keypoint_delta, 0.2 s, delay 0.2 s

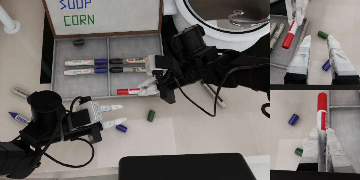R 17 584 217, -82 56 -11, -6 11 99, 13. L -39 556 145, 88 36 32, 29 13 -95, 27. Camera 684, 0 94 35, 100 0 0

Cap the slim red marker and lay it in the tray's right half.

R483531549501507524503500498 L528509486492509526473516528
